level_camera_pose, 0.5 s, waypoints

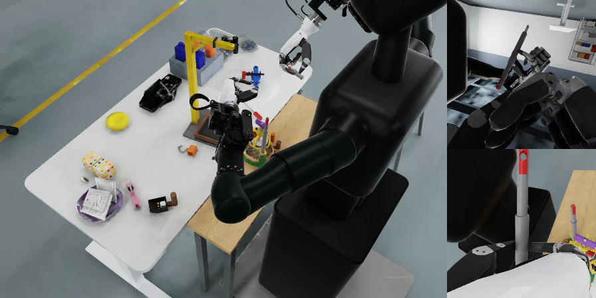R 236 782 930, 11 61 -78, -92 36 15, 14, tips -15 126 190, -16 168 199, -26 128 150, -48 134 143, -69 139 137. L 92 756 844, 79 -2 61, -60 16 78, 27, tips 57 132 192, 60 181 201, 60 135 146, 80 139 136, 101 145 128. Camera 1143, 0 78 62, 100 0 0
R559696483511561422408536515014t500500500i500500500m500500500r500500500l500500500 L523689461579498561440516578027t500500500i500500500m500500500r500500500l500500500

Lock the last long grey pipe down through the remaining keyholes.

R559696483511561421408536515000 L528682465585522549459468585030
